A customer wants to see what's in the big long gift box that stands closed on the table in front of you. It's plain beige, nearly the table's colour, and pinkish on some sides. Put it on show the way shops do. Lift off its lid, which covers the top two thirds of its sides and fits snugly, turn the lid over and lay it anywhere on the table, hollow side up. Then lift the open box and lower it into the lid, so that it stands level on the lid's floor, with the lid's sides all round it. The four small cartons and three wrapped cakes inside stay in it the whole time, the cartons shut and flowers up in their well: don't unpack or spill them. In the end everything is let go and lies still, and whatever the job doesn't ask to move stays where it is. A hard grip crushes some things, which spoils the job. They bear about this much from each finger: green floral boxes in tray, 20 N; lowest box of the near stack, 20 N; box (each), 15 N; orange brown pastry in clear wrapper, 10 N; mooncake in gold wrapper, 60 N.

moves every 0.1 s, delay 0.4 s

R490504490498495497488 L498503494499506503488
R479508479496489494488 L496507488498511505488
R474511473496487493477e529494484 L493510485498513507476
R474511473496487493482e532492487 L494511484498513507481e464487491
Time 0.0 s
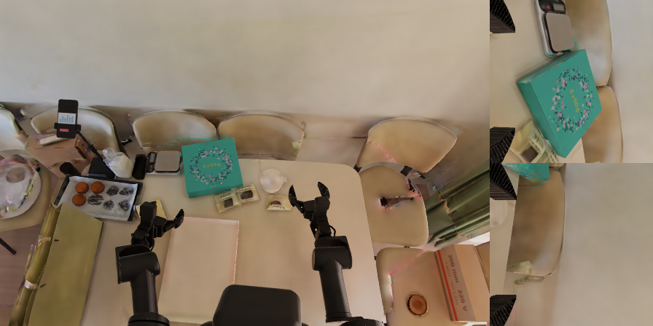C562 R563792382487526596599501513106e574756236 L428795357524557578596500471106e433755227

R479510479496489494488 L495509487498510505488e470488494
R478509479496489494482 L495510487498510506482
R476509476496488493485 L497510486498512506485
R480508479497490495489 L495509487498510505489
R480508479497490495482 L494509487497510505481
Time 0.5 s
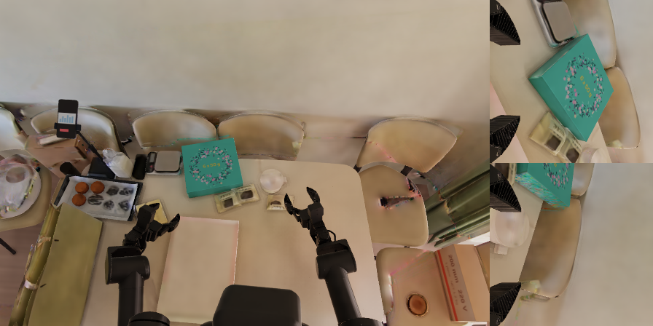C562 R553796372473533590595493531083e583754231 L426797352533562572588508453083e421751224

R477510476496488493485 L495510486497512506485
R479508479496490495489 L495508489498510506489
R479508479496490495483 L495509487498510505482
R477510476496487493485 L495509485498512506484
R480508480497489495489 L494509487498509506488
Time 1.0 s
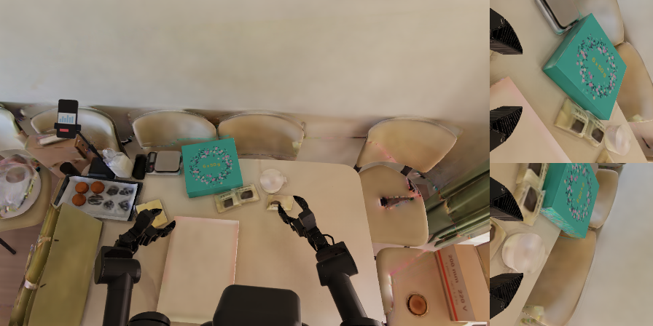C562 R543800361461542582586485549060e589751228 L424801346540567562576513436061e411746223

R480507481497490495482 L495509487498510505482
R477508477496488493485 L495509485498513506485
R480505481497490495489 L494508488498510505489
R480505481498490495484 L495509488498510505483
R477509477497488493487 L494511485498512506486
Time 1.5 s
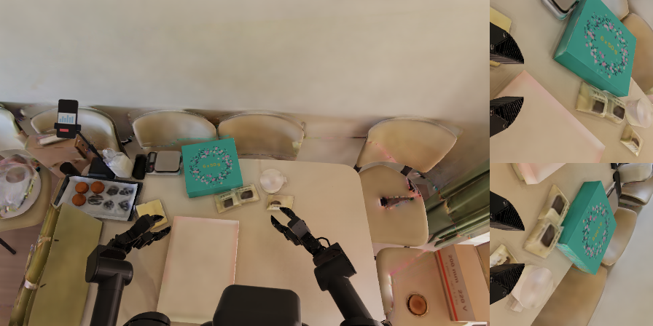C562 R533805350451552570573481566038e595749228 L422804340544573552561518423039e404741223

R479507481497490495491 L494509488498510505490
R480507482497490495491 L495510487498510505490
R478510478496488493493 L495510486498512507492
R480507481497489495495 L495509489498509506495
R479507481497489495500 L495509490498510505500
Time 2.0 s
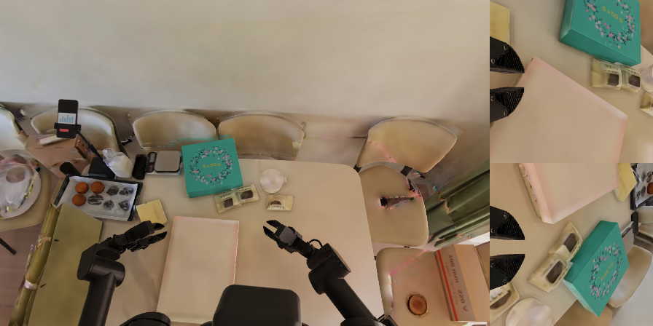C562 R522809338445561557556478579016e598748230 L420808333547579541542521412016e397736224

R478511478497488493500 L495512487498512506500
R479509481497490495500 L494510490499510505500
R480509481497491495495 L496511489498510504494
R480510482497490495495 L494511490498510505494
R480509482497490496500 L495510491499509505500
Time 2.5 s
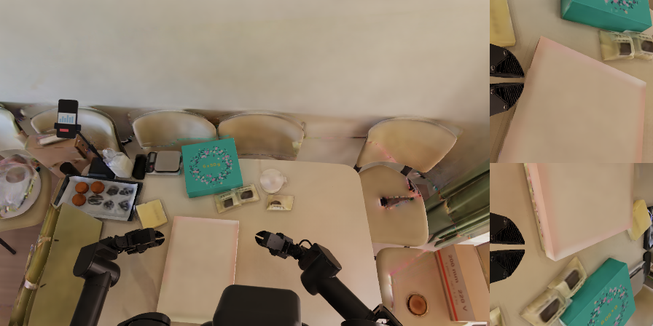C562 R513814328442570541537478590005e598747235 L417813327545585529522521405006e393733227

R488506490498494497500 L497507494499506503500
R490505491499495498500 L497506495499505503500
R491505492499496497500 L497505496499505503500
R491505492498496498500 L498504496499504502500
R492503494499496499500 L498503497500503502500
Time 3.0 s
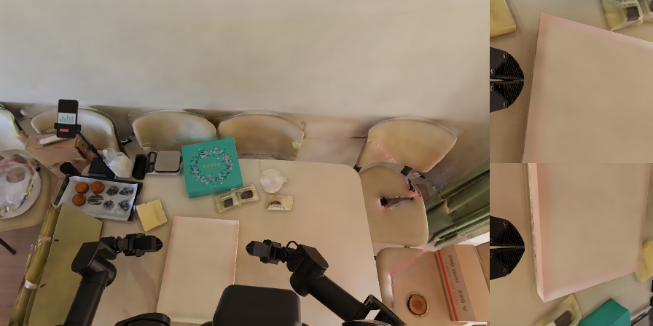C562 R504819318443577528520480596000e596748241 L415819321542589519504519402000e391730230

R495503495499497498500 L498503497500503502500
R494503494499497498500 L498503497500503501500
R493502495 L498503498500503501500
R494503495499498499500 L498503499
R496503497 L499502499500502501500
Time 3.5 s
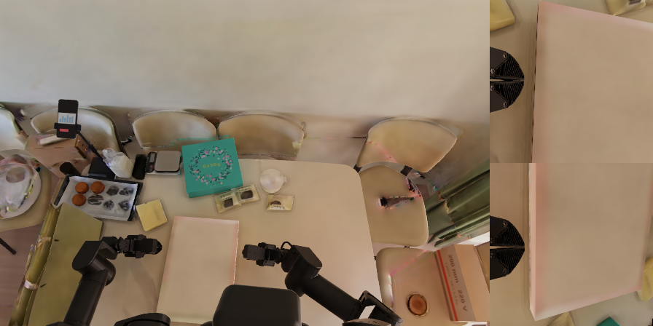C562 R501821314444580522512481597000e594748243 L414821319540590515496518402000e390730232

R498501500
hold
hold
hold
R498508501500499500500 L502508500
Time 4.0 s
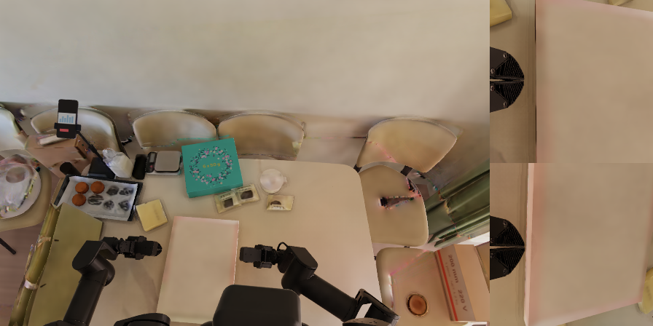C562 R498823312445581520509482598000e593749245 L414822318539591513492518402000e390730232

R497516501 L506516500
R498524501 L508524500
R498528500 L505528501
R496525500 L506523500
R492519500 L509517500
R489507500 L511509500
R489499500500499501500 L512503500
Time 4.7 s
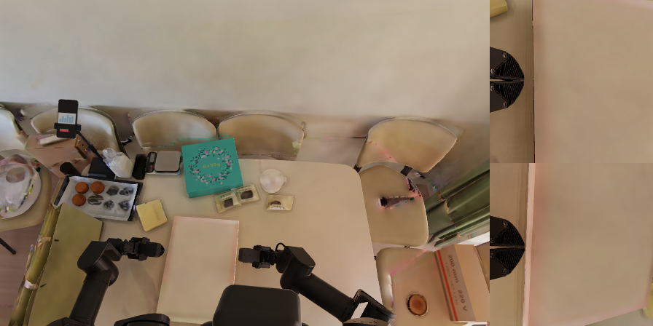C562 R497830312445581519508482598000e591750245 L415830318539591513491518402000e393732234

R490494500 L511499500500500499500
R489492499 L512498498
R488485498503498504500 L511491497502501497500
R488477497504498507500 L510484496503501496500
R488466493506497510500 L511471493505501495500
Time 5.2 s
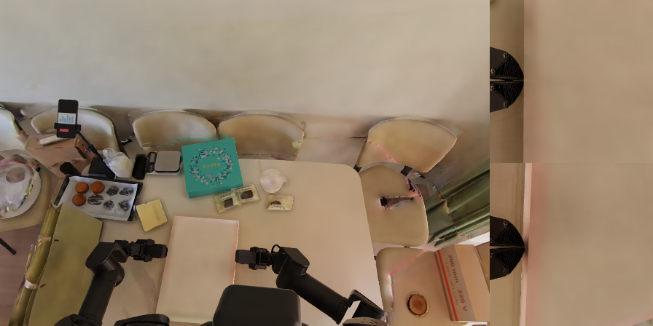C562 R494836312445582519508483598000e587751246 L418835318538592513492517402000e395735236

R488457491509496512500 L510462492507502495500
R488450486510496514500 L510457486508502494500
R488448482510495514500 L509454481508502494500
R487447476510495514500 L508454474508503495500
R487447472510495514500 L509454471508503495500
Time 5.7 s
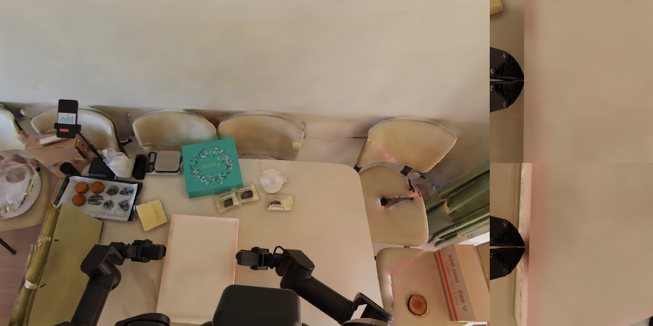C562 R494828312440577523508477597000e592749243 L418827317539590518492523403000e392731230

R487450466509494514500 L509456466508503494500
R488451464509493514500 L509457464508503494500
R489449467509494512500 L509455467508503494500
R490447472508495510500 L510451473508503494500
R491442485507496507500 L510448487506503495500
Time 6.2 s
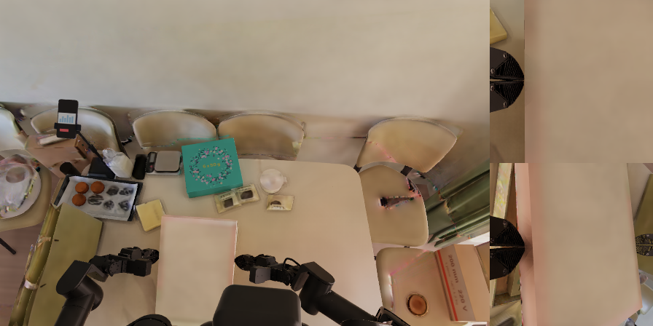C562 R493806303425558531508461592000e605743232 L417805308544584531492538408000e387718211

R493440496505497505500 L511447498505503496500
R495439505504498503500 L512445507505503497500
R495440508504498503500 L513446509503503498500
R495440510504499503500 L512447511503503498500
R496441510503499502500 L513448511503503498500
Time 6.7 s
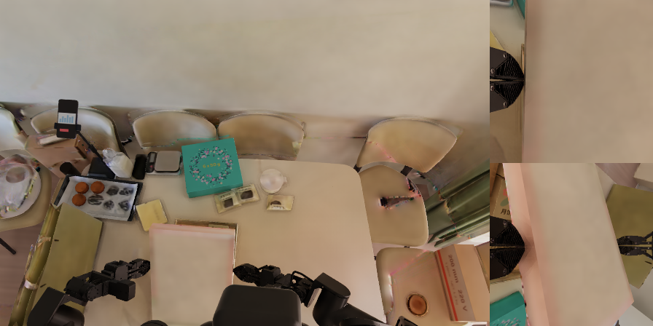C562 R492783293416544532507451587000e615734226 L416782297549578540493549413000e392711193

R495460504503498502500 L512468506502503498500
R495479500503499503500 L511487501502503498500
R495492496 L512496497501503498500
R495492495 L512496498501502498500
R494492495 L512496498501502498500
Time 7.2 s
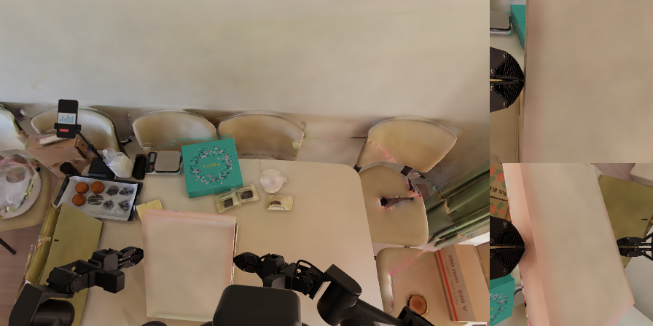C562 R492760298416543533507448585000e618731230 L417758303549576542493552415000e391708192

R494492495 L512496498501503498500
R494492495 L511496498501503498500
R494492495 L511496498501503498500
R494492495 L511496498501503498500
R494492495 L511496498501503498500
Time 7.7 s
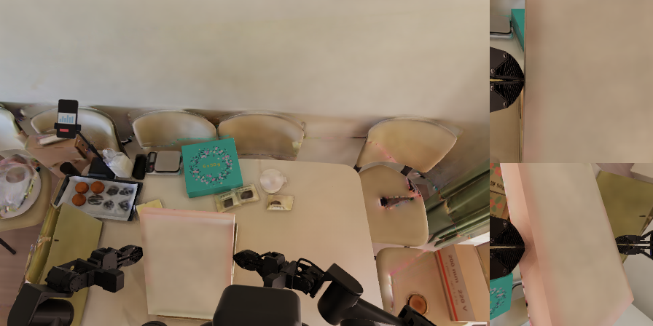C562 R492758299416542534507447584000e618731230 L417757303549576543493553415000e391708192

R494492495 L511496498500503498500
R494492495 L511496498500503498500
R494492495 L511496498501502497500
R494492495 L511496498501502497500
R494492495 L511496498501502497500
R509492498505500499500 L526496502506504496500
R524491502510501497500 L541496505511505493500
R524493501510501497500 L542496502510505493500
R524494501510501496500 L542496502510505494500
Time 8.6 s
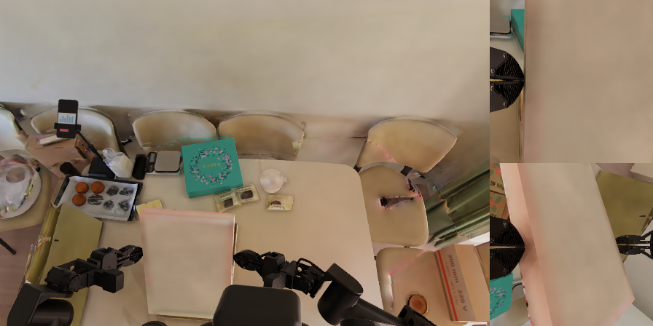C562 R492758299416542534507447584000e619730230 L417757303549576543493553415000e391708192

R528493501512502496500 L545495504512505493500
R525493500510502496500 L543495502511505493500
R524495498509501496500 L542495502511506494500
R527493501512502496500 L545494504513506494500
R524496500510502496500 L542494503511506494500
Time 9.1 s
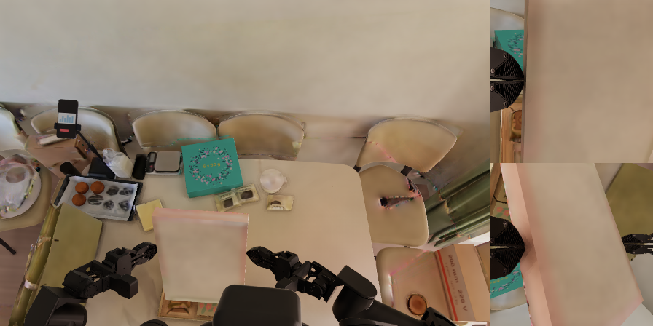C562 R506757303421541545507432573000e628717229 L430757307555564553494567426000e395713190

R523496499509502497500 L542494502511506494500
R526495501511502497500 L545493503513506494500
R523497500510502496500 L542494501511506494500
R523498499509502497500 L542494501511506494500
R525496500511503498500 L544494502513506494500
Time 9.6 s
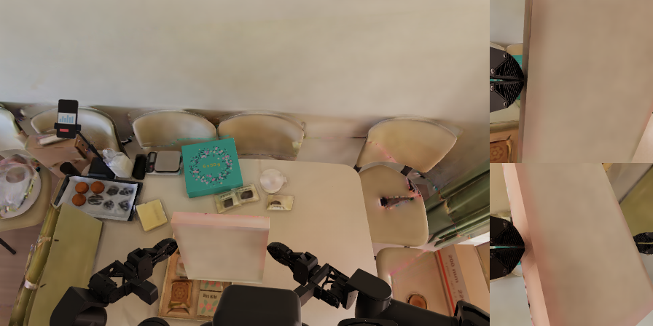C562 R522756307428537559506419558000e636694233 L446757311562549561494580441000e401721190

R522498500509503497500 L541494501511506494500
R522498500509503498500 L541494501511506494500
R525495502512503499500 L544493502512507495500
R523497502510503499500 L541494500511507495500
R523497502510503499500 L541493500511506495500
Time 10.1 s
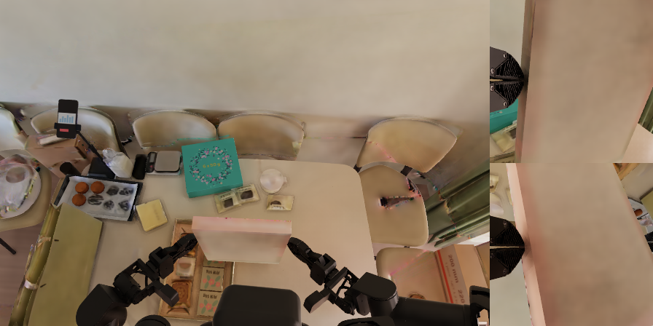C562 R538755311436528572504408539000e637677241 L463757315568532566496591459000e407730193

R526496503512504499500 L543494501512506496500
R523498503510504499500 L541493500511507496500
R522499503510504500500 L540495500511507496500
R525498503512504500500 L542497501513507496500
R523500502511504500500 L540497499511506496500
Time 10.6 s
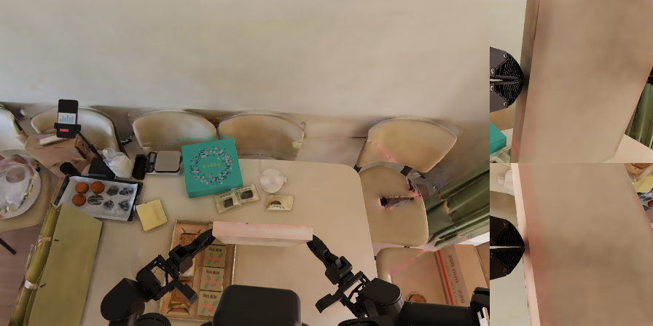C562 R555754315444515582502402520000e637676241 L479756319573516566497598479000e414739198

R521507501511503501500 L538503497510506497500
R522513500512503501500 L539509496511506497500e509509515
R522514499511503501500 L539511495511506497500e506508516
R515520497509501501500 L532518491509505498500
R508527494507500501500 L525526488507504498500
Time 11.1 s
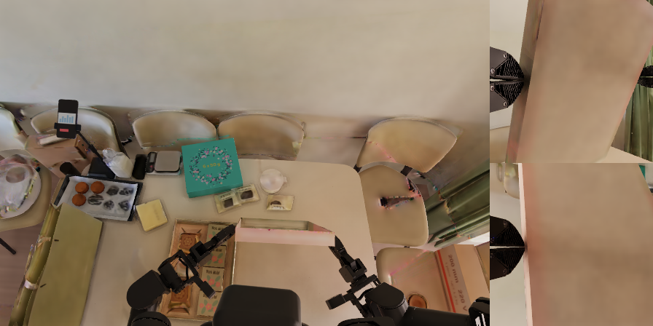C562 R570756318453500588500400499000e637683237 L494757323578501563499600500000e422747206

R506529493507500502500 L523529487505503498500
R501516496505499502500 L518517490503503498500e500502507
R498518492502499502500 L516517486501503498500e496500504
R496523487502498502500 L514524481501502498500
R497532482 L516531477
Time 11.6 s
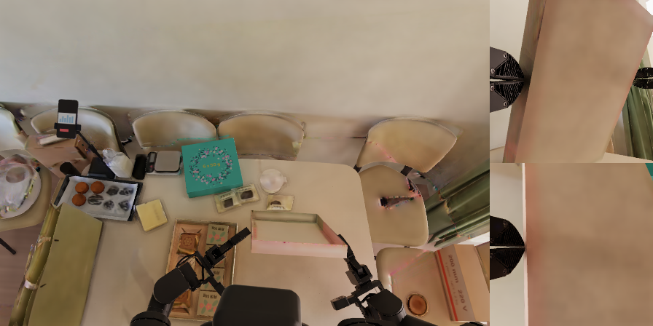C562 R582768317457485589499401483000e634701226 L506768322580489558500598518000e426750212

R495518489 L514518483499502498500
R492512483496498502500 L510512477494503499500e493495493
R489511473492498502500 L507512467490502499500e488491484
R489517464489498503500 L507517459488503500500
R490510476493498503500 L508509472493503499500
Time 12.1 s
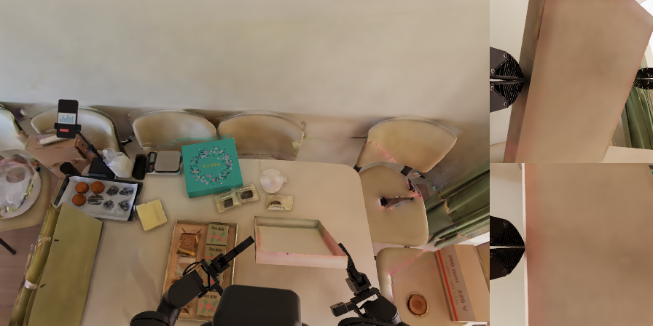C562 R585780312458482589499402480000e629714221 L509780318580487558500598521000e426751212

R489512478491498503500 L507510474491502499500
R489517473486498503500 L506516468486502499500
R488517473487498503500 L506516469487502499500
R487517475486498503500 L506517473487502500500
R488521474483498504500 L506521471483501500500
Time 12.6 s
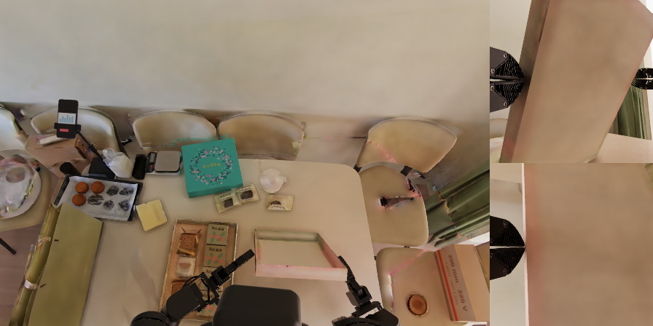C562 R585787302459493591500400492000e630711219 L509787307581496559500600507000e423747206

R487523476481498505500 L506523472481499500500
R487523481482499504500 L507523477481497501500e502494487
R488520487483500504500 L508520483483496501500e505495488
R488520490483500504500 L509519485484495502500
R488518494484500503500 L509518489484493503500
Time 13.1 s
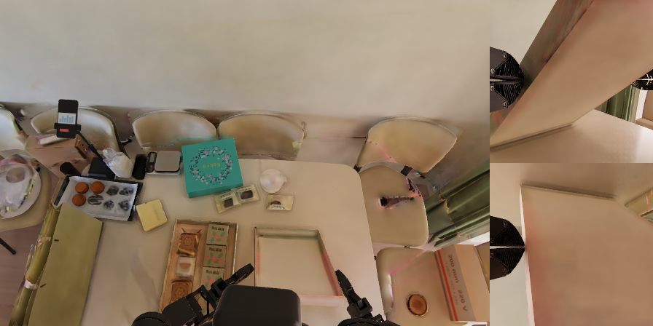C562 R585799291459518589501402520000e632706219 L509799296580513559498598480000e423744199

R487516498485500504500 L509516492484493503500
R487514501486500504500 L509515494485493503500e511498492
R487514503486500503500 L509515495485492504500e509499495
R489515503486500503500 L511515493485493505500
R490515504486501503500 L512514495485494505500
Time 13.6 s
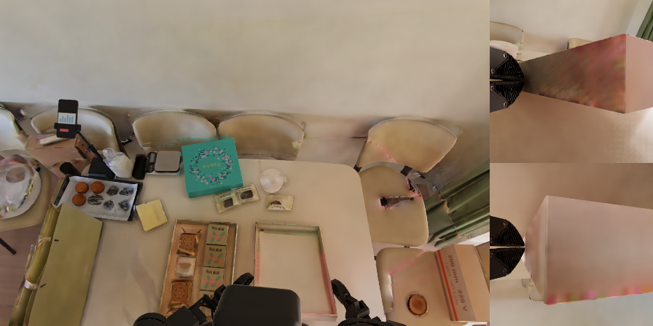C562 R584813285461546580502414550000e634702222 L508813291570538560496587450000e428742193

R490515504486501502500 L512514496485494506500e514505502
R489515504486500502500 L510514498486494506500e510507508
R490516504486500502500 L511514498487495506500
R491516506487501502500 L511515499486495507500
R491516506488501503500 L511515499487497504500e508513519
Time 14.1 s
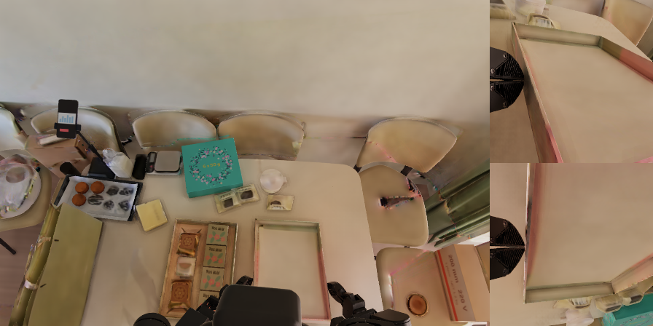C562 R584825285463567564504432573000e634702224 L507825289554563555495568427000e435742191

R492513506491500503500 L511512501491499500500e495513524
R492510505494499503500 L510510500493502500500
R492508504495500502500 L510508499493501500500
R492504504497500502500 L509504500495500499500e494506516
R495500504 L506500500e486504514
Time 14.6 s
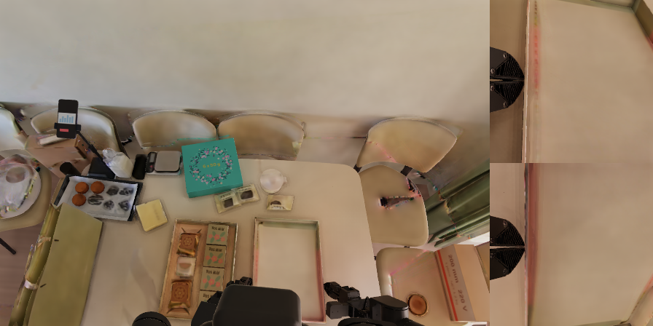C562 R584836284465582544504454589000e633707224 L507836289540582541496546412000e441747196

R497499502 L504498499
R500499501500500501500 L501498499
R503499501 L499499500501500500500
R505499501 L496499500e487500507
R506499502 L497500499e486501509
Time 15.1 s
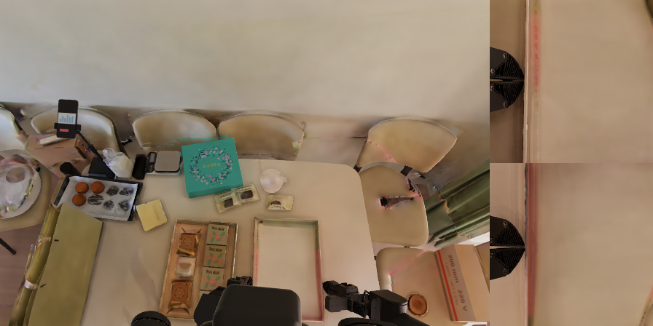C562 R584840285464585538504460592000e631710225 L507840289539586534495539408000e437750204

R504500502 L500499502
R502499502 L503498502
hold
hold
hold
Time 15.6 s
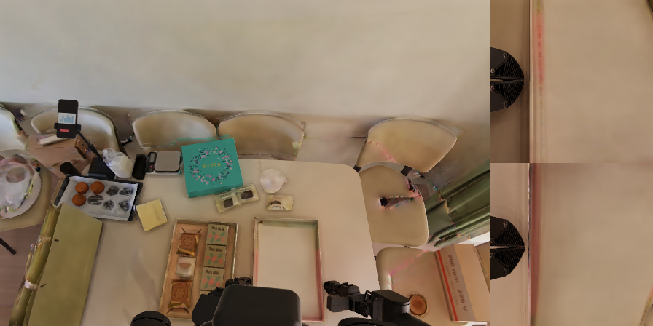C562 R585840285463585538505461592000e632710225 L506840289539586534495539408000e433750206

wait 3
R499487500500499499500 L500486500500502501500
R499475500500497498500 L500473500500503501500
R496463499500493498500 L498461500501506502500
R493456498500491497500 L494455498502509504500
R481468501501488496514 L484467502503512505514e468493511
R468484502501486496506 L475484504503514505506e462492518
R474493503501491498500 L478494506502509504500
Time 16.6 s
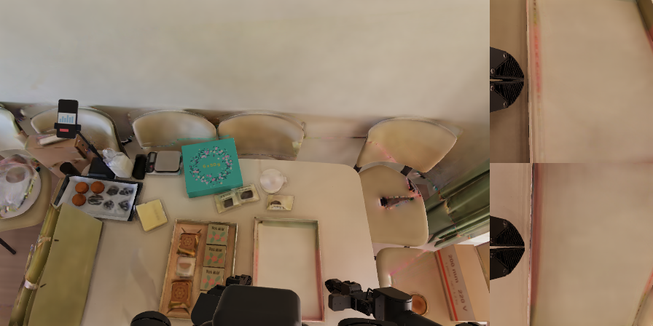C562 R585832286464585537501460592000e634704227 L506832289539586533491539409000e430750206

R473496507502492499500 L477497507502509505500
R469501507501488497500 L473500505502513506500
R471499507501491498500 L474501507503509505500
R471499509502492498505 L475501507502509505505
R467500506502488497505 L472501505502513505505
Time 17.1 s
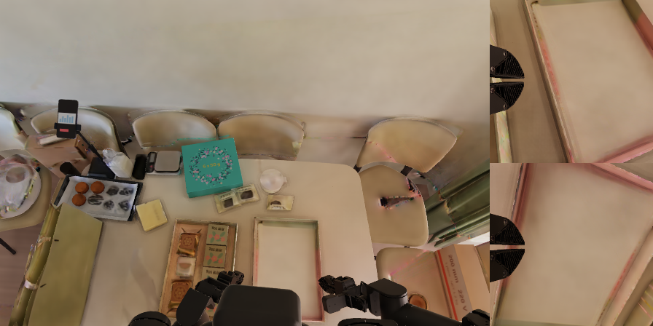C562 R575822286463587531480460589003e636696231 L497821290538588529471541414004e416746211

R470499505501491499505 L473500508503510505500
R471500506501491498505 L474501508503509505500
R466501506501488497500 L472501506502512506500
R470500505501491499500 L473501507502510506500
R472500507501491498500 L474501507502510505505
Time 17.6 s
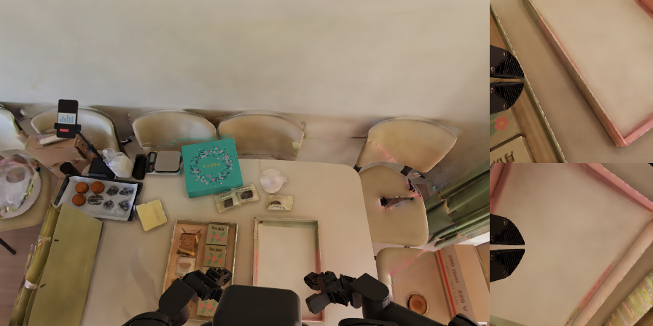C562 R561822288462589525461460583004e632708228 L484821292536590524450541423004e403740218

R468502506501488496500 L471502506502512505505
R470500506501490498500 L473502508503509505500
R471500506501490498500 L474501507503510506500
R467501506501488497500 L470501506502513506500
R470500505501491499500 L474501508502509505500
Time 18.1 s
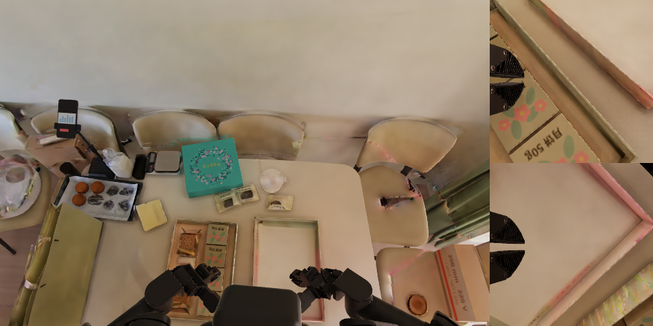C562 R546822290464591519443462573007e626720229 L472821294533592520433538436006e394733225

R472500506501491498505 L474501508503509505500
R468502506501488496505 L471502506503513506500
R470500506501490498500 L473502507502510506500
R471500506501490498500 L474501507502509505506
R468501506501488496500 L470501506502512506506
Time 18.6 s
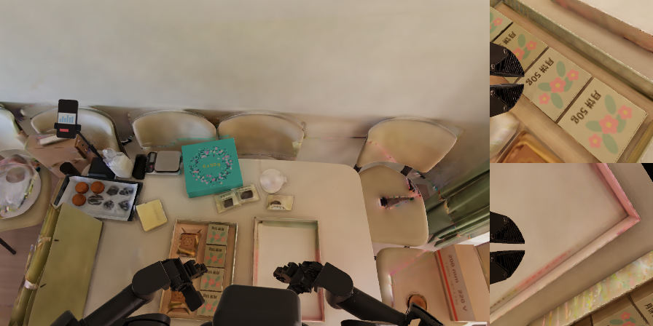C562 R532822292465593514428464560008e618732235 L460822297529594518419534452009e387725231

R471500505501490498500 L473502506502510506500
R471500505502490498500 L475501507502510505500
R468502505501487496500 L471501505502512506500
R471500504501490498500 L473501507502509505500
R474501507501491497506 L475501506502509504500
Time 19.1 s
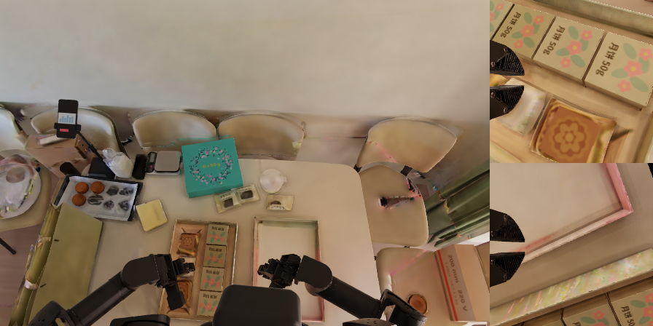C562 R517823294469595509416468544012e607740244 L446822299524596517408528471013e382717236

R473502504501489496506 L474501505502510505500
R471500506501490498505 L474501506502509506500
R484501503500494499500 L485501503501505503500
R487501502500495498500 L488501502501504502506
R487501502501495498500 L486501502501506503506
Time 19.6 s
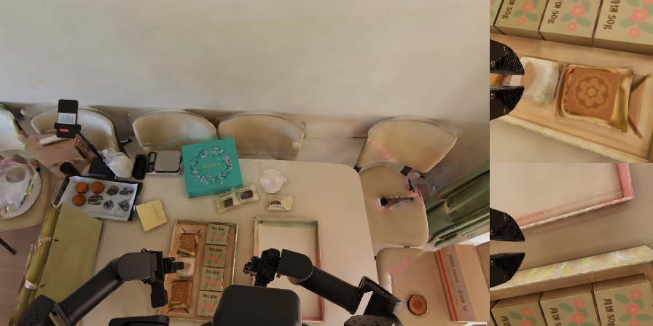C562 R503823296473596505407473526015e595745254 L434822301519597516403521490014e380713239

R485500502501495499500 L486501503501505503505
R489501501500496499500 L489500503501503502500
R490501501500497499500 L490500501500503502500
R491501501500497499500 L490501501500503502500
R492501500500497499500 L491501502501503502500
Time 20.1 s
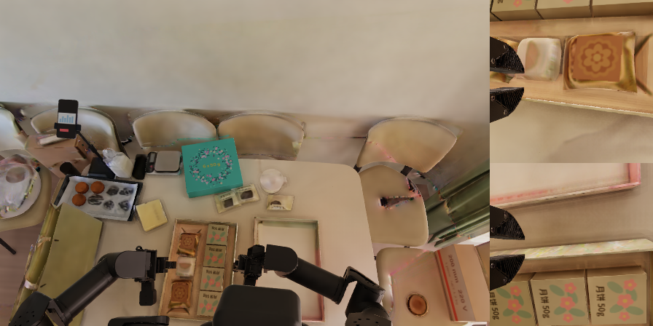C562 R495823298475597503404475515018e586746261 L427823303516597516401516501018e379710241

R492500501500497499500 L491501501501503502500
R492500500500497499500 L492500501500502502500
R495500500 L495500501
R498501499 L497500501
L498501500
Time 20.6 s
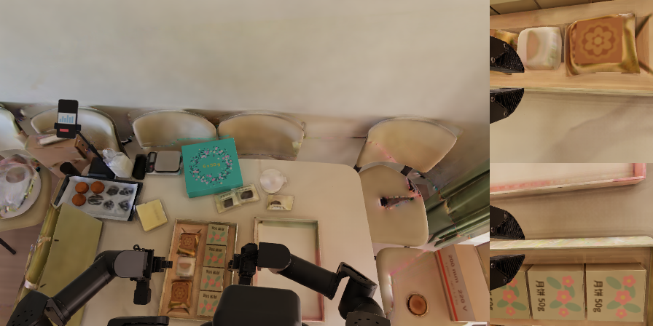C562 R491823298477597502403477510018e582746264 L423823304514598516401513507019e379709241

L498501500
L498501500
hold
hold
hold
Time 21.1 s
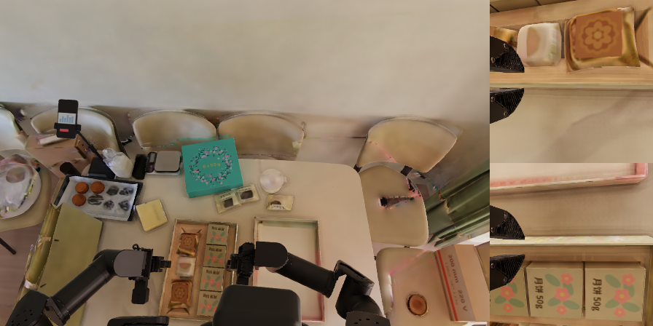C562 R489823298478597501403478508018e580746265 L422823304513598516401512508019e379709242

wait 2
R500510502 L501511501
R500521503 L501521502
R501525501 L503524500500500499495
R500524500 L502523500500500499495
R500514499500500500482 L502514500500500499481
R501505499500500500482 L501504500500500500483
R500501499500500500489 L500499501500500500491
R501500499500500500494 L500499501500500500495
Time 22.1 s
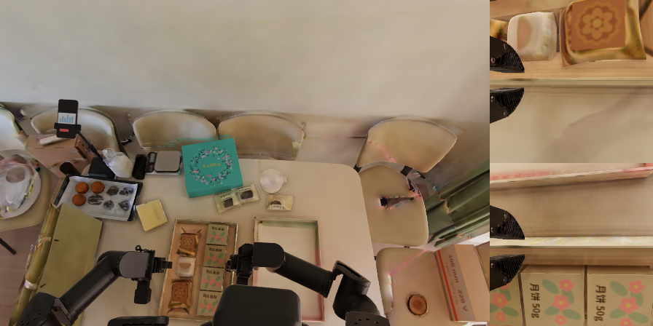C562 R488831299477597502403477508018e578747265 L421831304513598516401512509018e381714242

R501490499500500500494 L500489501500500500495
R501480499500500500494 L500478501500500500495
R502466501 L502465503
R505458502e515493505 L505457503
R517470504e523491503 L518469505
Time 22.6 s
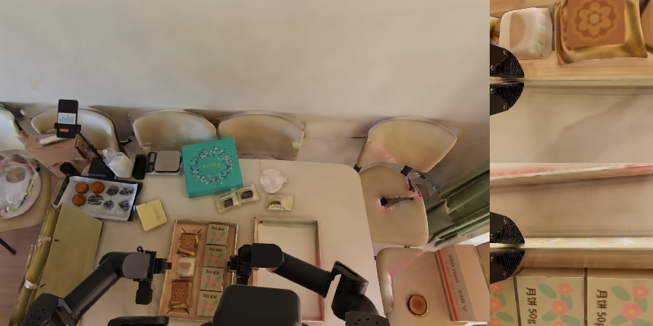C562 R489833299477597502403477508007e578747265 L422832304513598516401512509006e382716242

R530485505 L530485506
R535493503 L535492503501499499495
R535495503 L535494503
R536498503500500500494 L537497504
R538498503 L538498504
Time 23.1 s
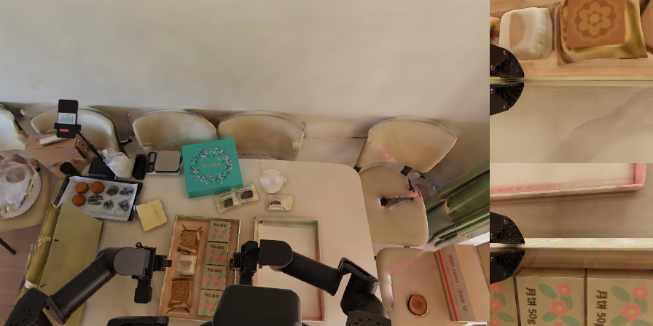C562 R493819299477597502403477508007e585744266 L427818304512598515401511508006e379709242

R523498502 L523497504
R522498502501500500494 L522497503
R530498502 L530498503501499500495
R539499503 L539498503
R523499502 L523497503
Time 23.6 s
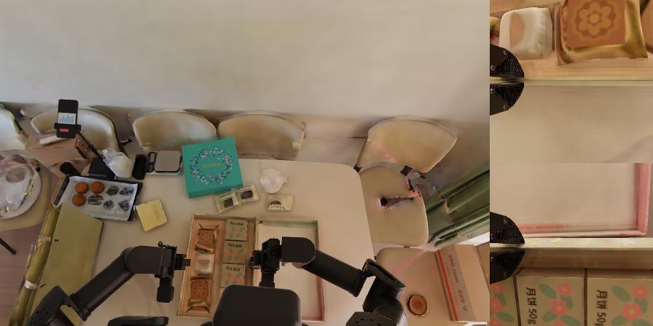C562 R511818300477597501403477507007e599738263 L444817305513598516401512508006e385720244

R523498502 L523497503
R530498502500499500494 L530497503
R538499503 L539498503
R523499503 L523498504
R523498503 L523497503501499499495
